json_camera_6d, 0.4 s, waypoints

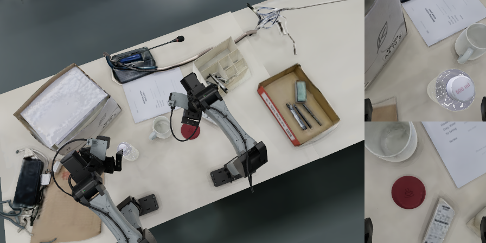R 25 -47 1167, -27 16 95, 18 -96 21, 98. L -274 107 1064, 14 -44 88, 99 14 -8, 98. Camera 1331, 0 -23 -97
{"right": {"position": [0.025, -0.047, 1.167], "rotation": [-0.947, -0.226, -0.228, 0.179, -0.962, 0.208], "gripper": 0.098}, "left": {"position": [-0.274, 0.107, 1.064], "rotation": [0.088, -0.884, -0.458, 0.986, 0.142, -0.083], "gripper": 0.098}}

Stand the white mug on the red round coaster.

{"right": {"position": [-0.058, -0.009, 1.219], "rotation": [-0.947, 0.149, -0.286, -0.222, -0.945, 0.240], "gripper": 0.098}, "left": {"position": [-0.242, 0.106, 1.067], "rotation": [0.248, -0.764, -0.596, 0.919, 0.380, -0.105], "gripper": 0.098}}
